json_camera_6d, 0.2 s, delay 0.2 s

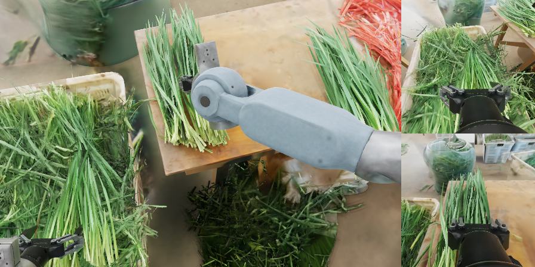R -10 -142 906, -15 -24 96, 97 -21 10, 53. L -324 212 827, -1 -23 97, 100 -2 1, 103. Camera 820, 0 -42 -91
{"right": {"position": [-0.010, -0.142, 0.906], "rotation": [-0.175, -0.947, -0.269, 0.973, -0.208, 0.097], "gripper": 0.053}, "left": {"position": [-0.324, 0.212, 0.827], "rotation": [-0.019, -0.973, -0.230, 1.000, -0.021, 0.007], "gripper": 0.103}}

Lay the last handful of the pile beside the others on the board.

{"right": {"position": [-0.010, -0.143, 0.890], "rotation": [-0.176, -0.947, -0.267, 0.973, -0.209, 0.099], "gripper": 0.088}, "left": {"position": [-0.324, 0.212, 0.827], "rotation": [-0.018, -0.973, -0.229, 1.000, -0.020, 0.008], "gripper": 0.104}}
